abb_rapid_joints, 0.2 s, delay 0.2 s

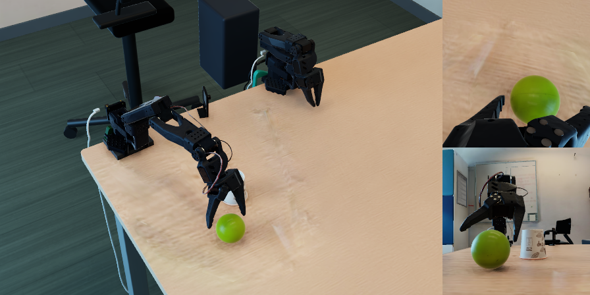R joints -11 50 -48 52 -88, 356 60 52, 58 11 -81, 18 -98 0, 79. Camera 1017 -431 998, -61 42 -68, 56 83 0
MoveAbsJ [-10.6,49.5,-47.9,51.8,-87.5], vmax, fine, tool0;
g_MoveTo 78.9;

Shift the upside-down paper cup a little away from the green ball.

MoveAbsJ [-12.7,29.4,-23.1,39.6,-87.4], vmax, fine, tool0;
g_MoveTo 79.8;
